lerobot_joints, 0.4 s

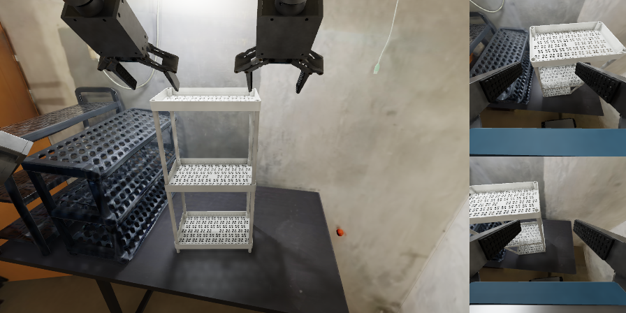R joints 64 104 -26 -46 118 82 58, 543 -81 630, 77 -7 -64, -9 -100 0, 93. L joints -30 88 -37 -74 -61 113 -55, 566 182 629, 76 -8 -65, -11 -99 -1, 92. Torso joints 359. Base. Camera 42 -1 728, 88 1 -47, 1 -100 0
{"right_j1.pos": 63.8, "right_j2.pos": 103.7, "right_j3.pos": -26.1, "right_j4.pos": -46.3, "right_j5.pos": 118.1, "right_j6.pos": 82.5, "right_j7.pos": 57.8, "right_grip.pos": 100, "left_j1.pos": -30.1, "left_j2.pos": 87.9, "left_j3.pos": -37.0, "left_j4.pos": -74.4, "left_j5.pos": -60.7, "left_j6.pos": 112.9, "left_j7.pos": -54.9, "left_grip.pos": 99, "t1.pos": 359.1, "forward.pos": 0.0, "left.pos": 0.0, "turn_left.pos": 0.0}

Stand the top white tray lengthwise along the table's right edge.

{"right_j1.pos": 63.8, "right_j2.pos": 103.7, "right_j3.pos": -26.1, "right_j4.pos": -46.3, "right_j5.pos": 118.1, "right_j6.pos": 82.5, "right_j7.pos": 57.8, "right_grip.pos": 100, "left_j1.pos": -30.1, "left_j2.pos": 87.9, "left_j3.pos": -37.0, "left_j4.pos": -74.4, "left_j5.pos": -60.8, "left_j6.pos": 112.9, "left_j7.pos": -54.9, "left_grip.pos": 99, "t1.pos": 359.1, "forward.pos": 19.4, "left.pos": -4.8, "turn_left.pos": 0.8}
